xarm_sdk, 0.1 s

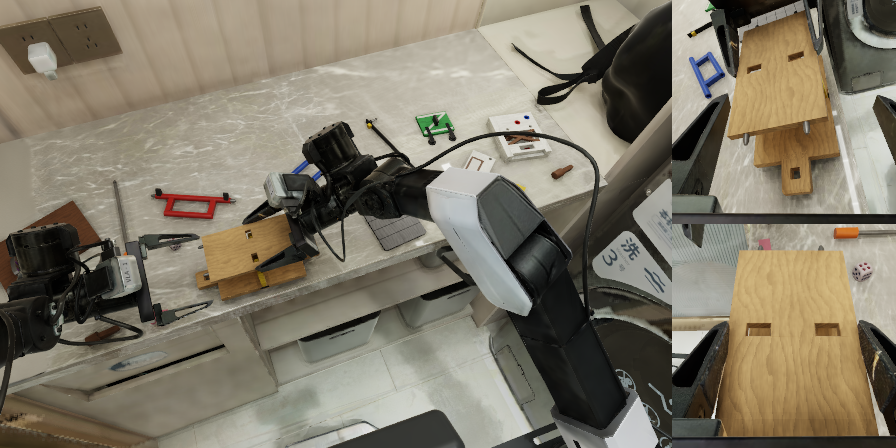R 422 21 93, -1 92 -39, 100 1 0, 79. L 394 114 114, 7 -97 -25, -94 2 -35, 92. Camera 81 10 675, 49 -16 -85, -31 -95 0
right.set_servo_cartesian([422.4, 20.6, 92.9, 179.7, -67.1, 90.8])
right.set_gripper_position(669)
left.set_servo_cartesian([394.1, 113.9, 114.1, -125.6, -64.9, -142.7])
left.set_gripper_position(771)

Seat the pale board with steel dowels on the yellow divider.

right.set_servo_cartesian([423.6, 18.5, 87.1, 179.2, -67.3, 91.3])
right.set_gripper_position(323)
left.set_servo_cartesian([394.3, 114.2, 114.1, -125.4, -64.8, -142.8])
left.set_gripper_position(775)
